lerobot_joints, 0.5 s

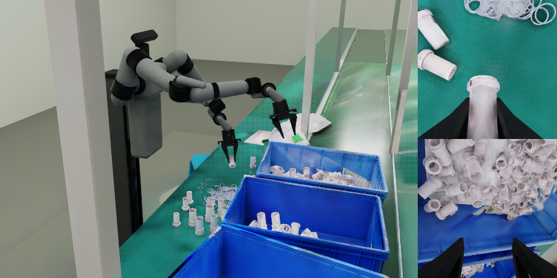R joints -66 12 -48 -67 -45 17 -81, 646 -77 271, 36 -15 -92, 88 38 28, 43. L joints -27 39 -54 -130 1 74 -30, 389 19 87, 23 -29 -93, -94 -30 -14, 23. Camera 894 -1727 848, -31 89 -34, 94 33 0
{"right_j1.pos": -65.6, "right_j2.pos": 12.1, "right_j3.pos": -48.1, "right_j4.pos": -67.0, "right_j5.pos": -44.6, "right_j6.pos": 17.1, "right_j7.pos": -81.1, "right_grip.pos": 48, "left_j1.pos": -26.7, "left_j2.pos": 39.2, "left_j3.pos": -54.0, "left_j4.pos": -129.6, "left_j5.pos": 1.2, "left_j6.pos": 74.0, "left_j7.pos": -30.4, "left_grip.pos": 26}

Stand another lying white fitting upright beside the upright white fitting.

{"right_j1.pos": -65.6, "right_j2.pos": 12.1, "right_j3.pos": -48.1, "right_j4.pos": -67.0, "right_j5.pos": -44.6, "right_j6.pos": 17.1, "right_j7.pos": -81.1, "right_grip.pos": 49, "left_j1.pos": -50.3, "left_j2.pos": 38.6, "left_j3.pos": -73.4, "left_j4.pos": -120.3, "left_j5.pos": -2.4, "left_j6.pos": 79.1, "left_j7.pos": -42.8, "left_grip.pos": 14}
